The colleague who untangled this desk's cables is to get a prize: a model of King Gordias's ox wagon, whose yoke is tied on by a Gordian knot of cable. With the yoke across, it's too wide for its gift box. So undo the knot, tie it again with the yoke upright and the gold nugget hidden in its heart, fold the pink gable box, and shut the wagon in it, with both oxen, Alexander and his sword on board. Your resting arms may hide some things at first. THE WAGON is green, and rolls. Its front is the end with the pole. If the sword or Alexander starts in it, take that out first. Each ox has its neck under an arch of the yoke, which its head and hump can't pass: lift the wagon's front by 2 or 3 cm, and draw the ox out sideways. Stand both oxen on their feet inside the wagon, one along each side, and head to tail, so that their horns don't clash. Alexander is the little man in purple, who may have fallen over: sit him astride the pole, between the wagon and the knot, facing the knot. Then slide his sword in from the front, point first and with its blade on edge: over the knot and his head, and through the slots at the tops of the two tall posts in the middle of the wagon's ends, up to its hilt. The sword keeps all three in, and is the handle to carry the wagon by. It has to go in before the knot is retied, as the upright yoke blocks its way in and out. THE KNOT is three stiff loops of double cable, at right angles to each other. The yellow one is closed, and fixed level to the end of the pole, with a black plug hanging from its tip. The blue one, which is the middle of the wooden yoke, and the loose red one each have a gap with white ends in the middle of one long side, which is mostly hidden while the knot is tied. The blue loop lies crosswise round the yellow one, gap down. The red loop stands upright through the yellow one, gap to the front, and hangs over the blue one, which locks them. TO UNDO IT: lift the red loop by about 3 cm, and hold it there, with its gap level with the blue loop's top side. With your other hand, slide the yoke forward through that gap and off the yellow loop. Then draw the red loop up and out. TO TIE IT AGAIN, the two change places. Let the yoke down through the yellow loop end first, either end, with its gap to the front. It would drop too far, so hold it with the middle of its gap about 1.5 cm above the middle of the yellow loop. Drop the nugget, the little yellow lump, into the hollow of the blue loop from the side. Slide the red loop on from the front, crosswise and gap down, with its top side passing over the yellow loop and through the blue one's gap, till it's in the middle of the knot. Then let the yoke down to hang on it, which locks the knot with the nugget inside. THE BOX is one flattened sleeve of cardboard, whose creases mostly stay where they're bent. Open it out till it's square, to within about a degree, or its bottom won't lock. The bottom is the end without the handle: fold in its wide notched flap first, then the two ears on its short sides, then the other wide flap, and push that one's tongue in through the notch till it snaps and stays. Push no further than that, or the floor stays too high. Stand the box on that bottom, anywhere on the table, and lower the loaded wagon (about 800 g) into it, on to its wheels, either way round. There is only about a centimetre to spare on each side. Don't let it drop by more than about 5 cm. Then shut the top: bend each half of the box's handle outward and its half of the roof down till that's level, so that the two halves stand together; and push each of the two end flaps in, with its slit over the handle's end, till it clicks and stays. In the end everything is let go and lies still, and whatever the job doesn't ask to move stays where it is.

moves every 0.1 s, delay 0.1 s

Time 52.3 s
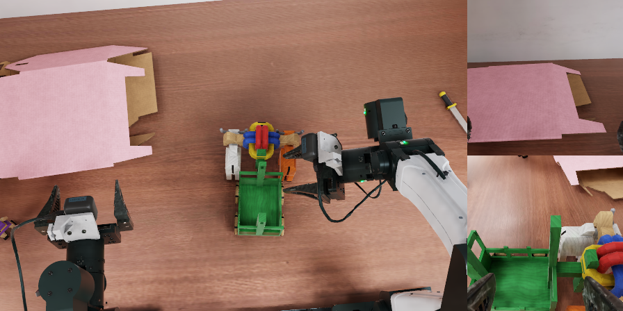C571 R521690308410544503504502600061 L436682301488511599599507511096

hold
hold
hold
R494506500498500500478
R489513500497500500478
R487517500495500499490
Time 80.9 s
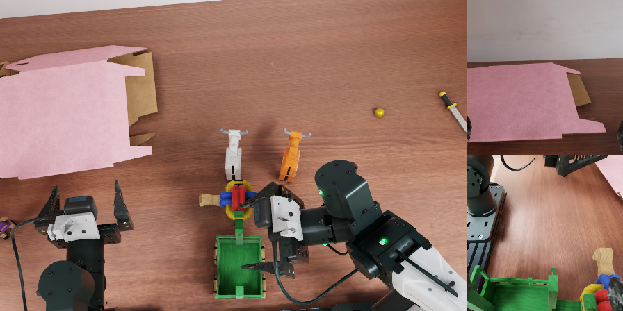C571 R501682279410544496497504600096 L436682301488511599599507511096

R502499510503503499500
R502499510503503499500
R502499510503503499500
R502500509503503499500
R502502507502502499500
R502503505
R501503504
R501502504
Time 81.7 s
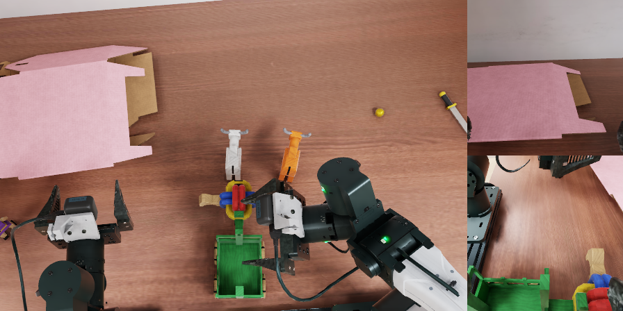C571 R502681280410544498499502600096 L436682301488511599599507511096

R501502503
R501502503
R500502503
R500502503
R501502503
R501502503
R500502503
R501502503
R500502503
R506503510495506495500
R512503516490512491500
R516502521487516489500
R518501522486517488500
R520502522485518488500
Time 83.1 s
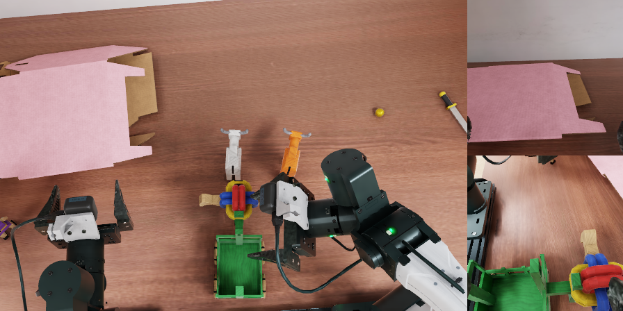C571 R507681284415553501511516598096 L436682301488511599599507511096

R521502520485518488500
R519502520485519488500
R517502520485519488500
R513502523485519488500
R510503525484519487500
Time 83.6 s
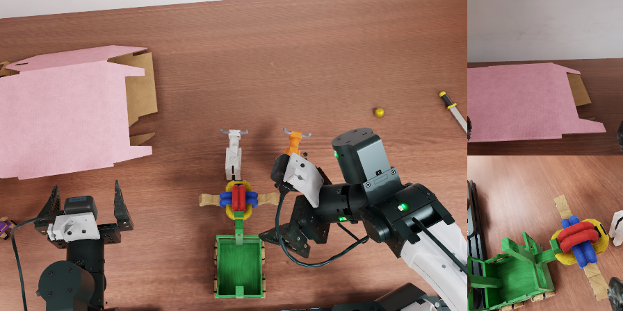C571 R513680290425566505535533588096 L436682301488511599599507511096

R508503526484520486500
R508504526485521486500
R508505526485522485500
R508506525485522485500
R509507525486522484500
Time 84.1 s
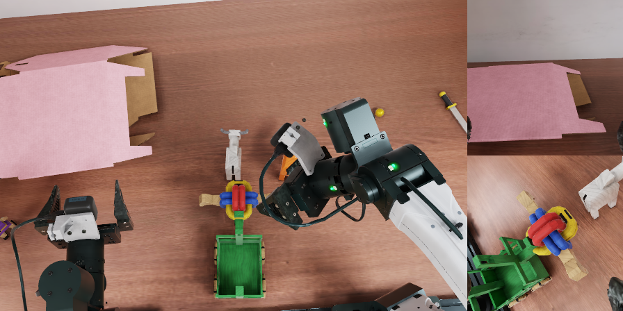C571 R516680299439579505560542569096 L436682301488511599599507511096

R510507524487522484500
R510507524488522484500
R510507523488522483500
R510508522489522483500
R509508522490522482500
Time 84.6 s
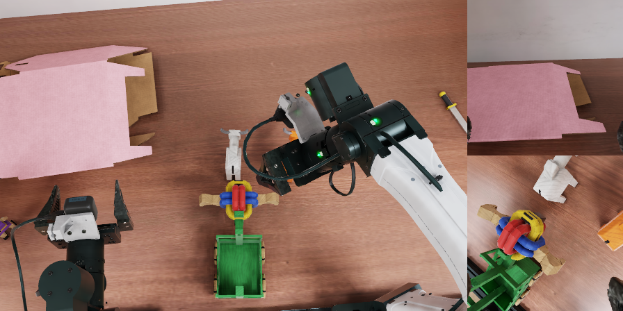C571 R518680307455589503580539546096 L436682301488511599599507511096

R510509521491522482500
R510509521492522481500
R512509521493522481500
R512509521494522480500
R513510521495522480500
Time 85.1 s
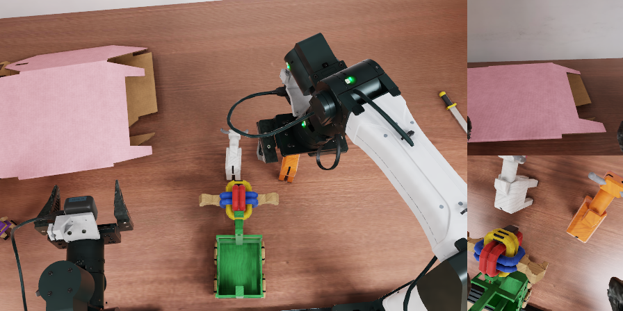C571 R521681315474597500595526518096 L436682301488511599599507511096

R513511520496522479500
R511520515497517482500
R509526510498512485500
R507528505498508487500
R506526502498506489500
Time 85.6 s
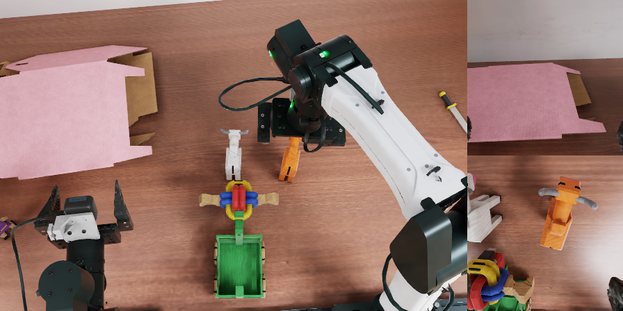C571 R525686321493600496600507495096 L436682301488511599599507511096

R505525501499505490500
R506524499498504491500
R507524497497503491500
R506522496497502492500
R505514497499501495500
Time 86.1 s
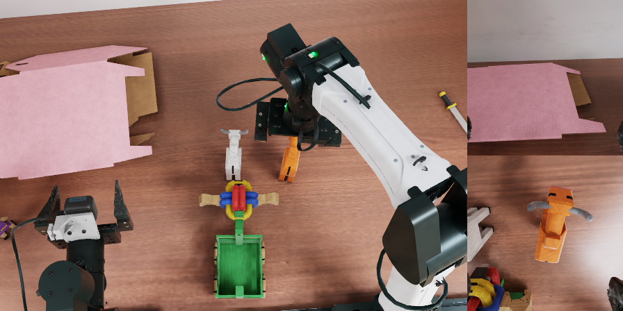C571 R525690323497600497600502491096 L436682301488511599599507511096

R504506497500501497500
R504505496500500497500
R505505496499500497500
R505506496499500497500
R504505496499500497500
R504505496499500497500
R504505496499500497500
R504505496500500497500
R504505496500500497500
R505505496499500497500
R505505496499500497500
R504505496500500497500
R504505496500500497500
R505505496499500497500
R504505496500500497500
R504505497500500497500
R506513495499505496460
R508522494498510496460
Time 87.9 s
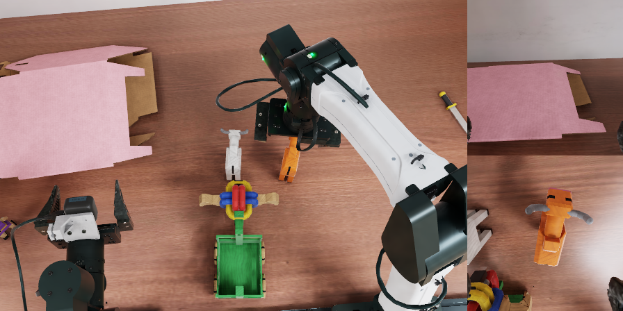C571 R525691323497600497599502490086 L436682301488511599599507511096

R509526494498514496478
R509525495499516496495
R507529495499512496500
R507531495498508496500
R508529494498504496500
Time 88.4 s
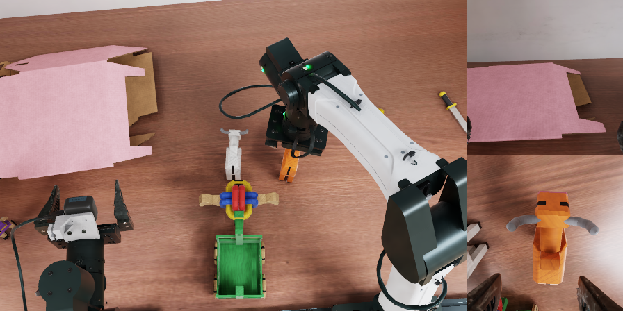C571 R525700322497600497597502477053 L436682301488511599599507511096

R508528494498502496500
R507528494497502496500
R507526494497501495500
R507524494497501495500
R508523493497501495500
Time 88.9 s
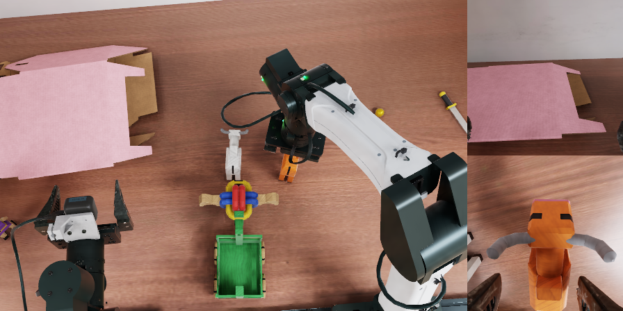C571 R525705322497600497597502476053 L436682301488511599599507511096

R508520494497501496500
R506514496498501496500
R504508498499500497500
R504508498500500497500
R504508499500500497500
R504508498499500497500
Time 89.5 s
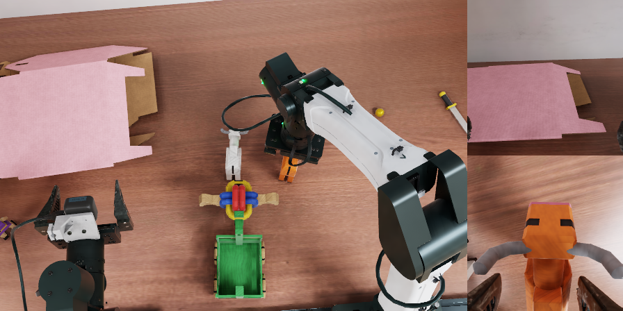C571 R525707322497600497597502476053 L436682301488511599599507511096

R505508497499500496500
R505508498499500496500
R505508498499500496500
R506508498499501497500
R506508498499501497500
R505508498499500496500
R505508497499500496500
R505508498499500497500
R505508498499500497500
R505508498499500496500
R505508497499500496500
R505508498499500497500
R506508498499500496500
R505508498499500496500
R505508497499500497500
R505508498499500497500
R505508498499500496500
R505508497499500496500
R507510497499500495500
R509513496498501494500
R510514496498501494500
R509514496498501494500
R508513495498501494500
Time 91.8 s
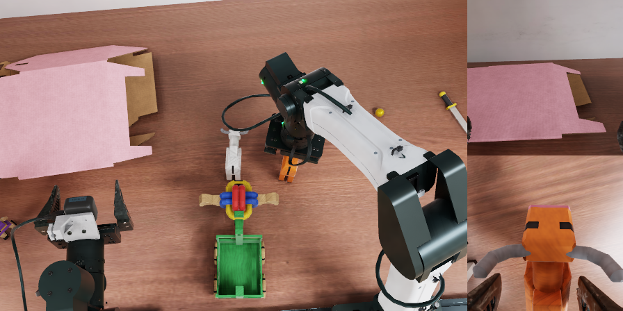C571 R525708323498600498597502476053 L436682301488511599599507511096

R506510496498501496500
R504506497499500498500
R504506497
R503507497
R503506497
R503506497
R503507497
R503506497
R503507497
R503507497
R503506497
R503506497
R503507497
R503506497
R503507497
R503506497
R503506497
R503507497
R503506497
R503507497
R503506497
R503507497
R503506497
R503506497
R503507497
R503506497
R503506497
R503506497
R503506497
R503506497
R504507497
R503506497499500498460
R503505498499500498460
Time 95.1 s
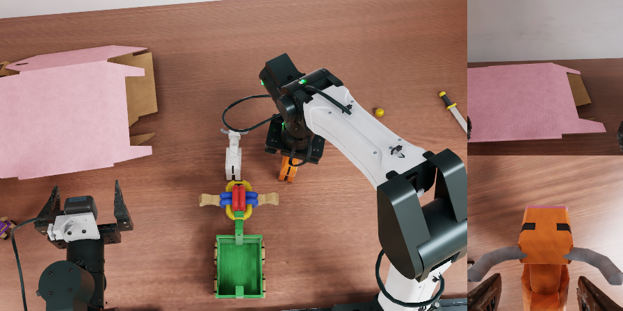C571 R526708322498600497597501475031 L436682301488511599599507512096

R503505498499500498470
R503505498499500498472
R503505498499500498472
R503505498499500498472
R503505498
R503504498
R503504498
R503504498
R503505498
R503504498
R503504498
R503504498
R503504498
R503504498
R502504498
R502504498
R502504498
R503504498
R502504498
R503481497500497499490
R504458496501494499490
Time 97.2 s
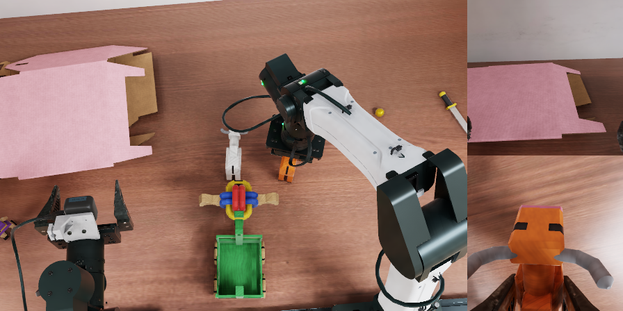C571 R526708322499600497597501475030 L436682301488511599599507512096

R506455492502486500490
R501456498507479505490
R501462495508474507490
R501468491506471508490
R504475486504470506490
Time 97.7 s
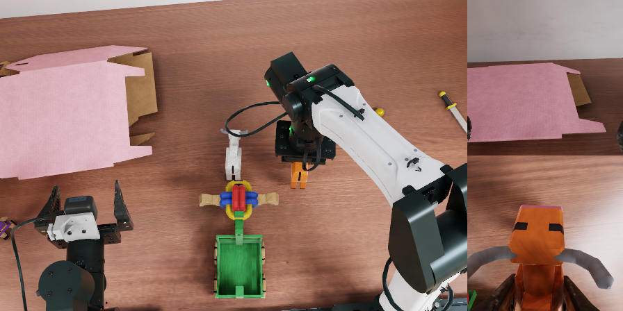C571 R530700317502600494600497494030 L436682301488511599599507512096

R504479485503469505490
R504480484503469505490
R504479485503469506490
R500481486503469505490
R496482488504469505490
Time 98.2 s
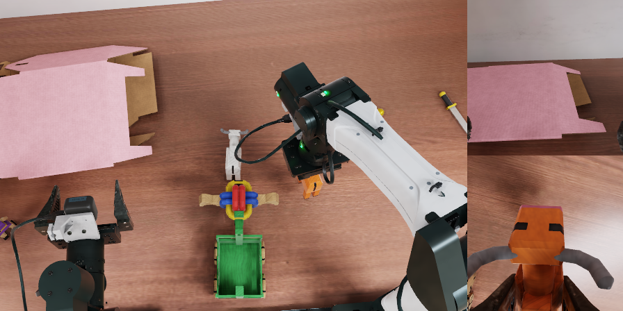C571 R534697310503600495594499533030 L436682301488511599599507512096

R494483487503470505490
R491481485503469505490
R489480485503469505490
R489480485503469506490
R490481484503469505490
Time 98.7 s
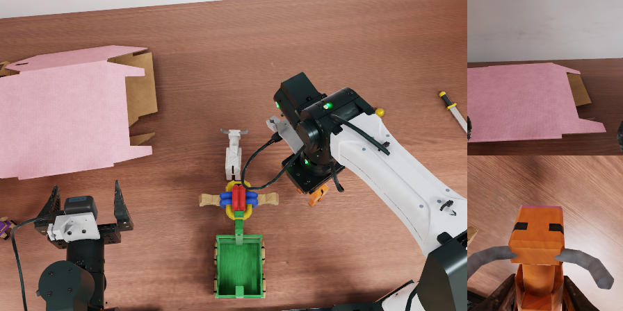C571 R533695306503600495579501561030 L436682301488511599599507512096

R491481483503469505490
R491482483503469506490
R491482484503469506490
R492482484502469505490
R491483483502469505490
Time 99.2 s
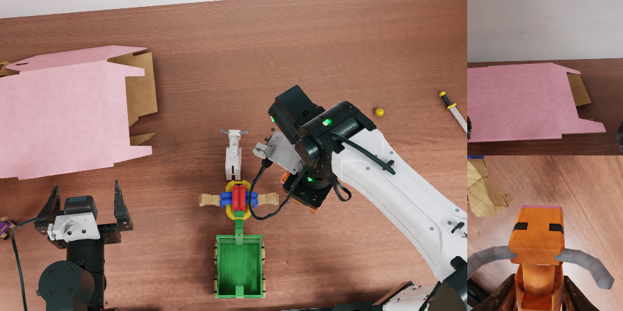C571 R531692299503600496549502587030 L436682301488511599599507512096

R492483483502469506490
R493483483502470506490
R493483483502470506490
R493484482502469506490
R493485482502469506490
